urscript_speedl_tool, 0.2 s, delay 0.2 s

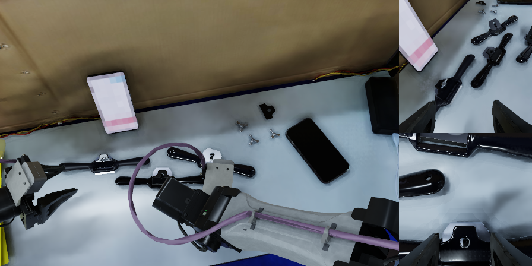R 31 711 160, 6 92 38, 99 -1 -11, 43. L -262 629 185, 74 44 51, 57 -1 -82, 49. Camera 739, 0 91 42, 100 0 0

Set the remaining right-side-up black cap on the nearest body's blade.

speedl(in_tool([-0.001, -0.002, -0.002, 0.00, 0.00, 0.00]), a=5) # right
rq_move(144) # right
speedl(in_tool([0.000, 0.000, 0.000, 0.00, 0.00, 0.00]), a=5) # left
rq_move(114) # left
